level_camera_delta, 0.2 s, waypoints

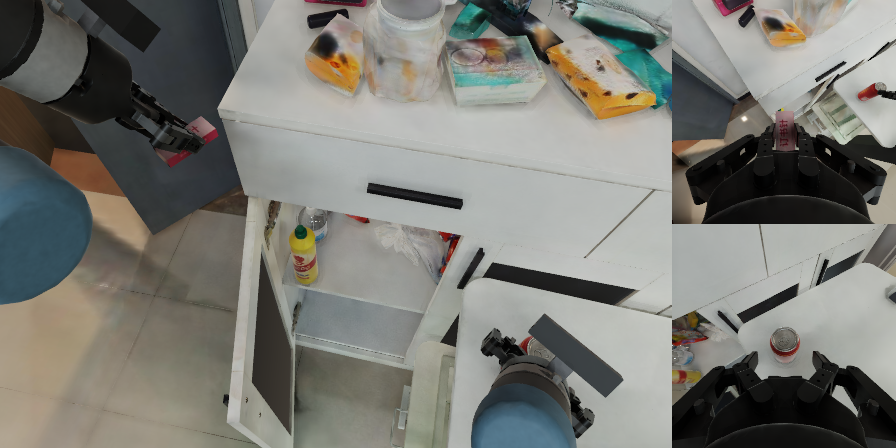R 278 605 159, 46 79 41, 67 -1 -74, 85. L -182 365 367, 35 87 34, 69 1 -72, 28. Camera 1044, 0 84 55, 100 0 0

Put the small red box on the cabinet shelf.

R500500500500500500501 L493508488500496498472
